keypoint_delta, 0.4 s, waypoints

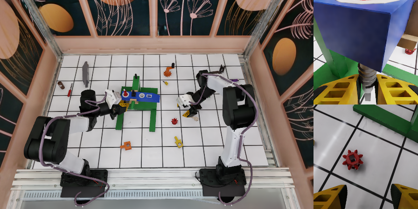R 133 905 481, -64 74 -23, -43 -9 90, 49. L -137 839 484, 86 27 44, 46 0 -89, 15. Camera 967, 1 87 49, 100 -1 0

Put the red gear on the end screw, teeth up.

R503508496508490474498501480 L498500500493502517506502489
